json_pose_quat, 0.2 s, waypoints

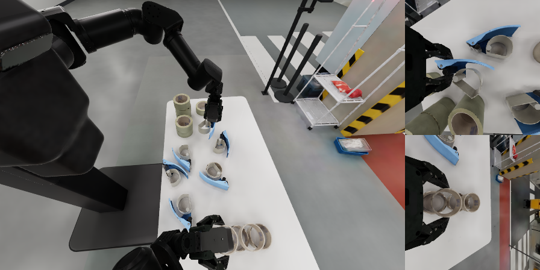R 492 -299 89, 64 0 -77, 0 -100 0, 82. L 509 285 69, 0 15 -99, -97 23 3, 41. Camera 403 -301 717, 5 60 -80, 100 -7 0
{"right": {"position": [0.492, -0.299, 0.089], "rotation": [0.000, -0.941, 0.001, -0.339], "gripper": 0.082}, "left": {"position": [0.509, 0.285, 0.069], "rotation": [0.048, -0.618, 0.783, 0.058], "gripper": 0.041}}

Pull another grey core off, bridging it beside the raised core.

{"right": {"gripper": 0.041}, "left": {"position": [0.508, 0.285, 0.042], "rotation": [0.053, -0.600, 0.795, 0.065], "gripper": 0.000}}
